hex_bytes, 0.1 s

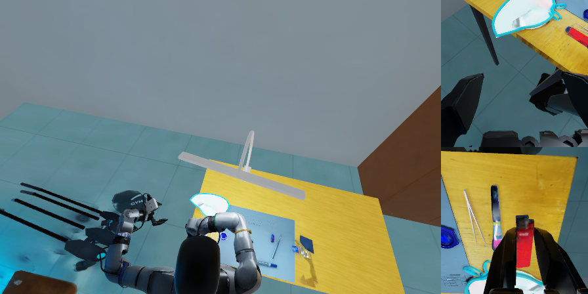R -96 1029 262, 2 100 0, -98 2 22, 17. L -262 946 350, 67 64 37, 50 -2 -87, 82. Camera 1079, 1 78 62, 100 -2 0

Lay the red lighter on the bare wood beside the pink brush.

8027FD85E800800800FFF800800800800800800000
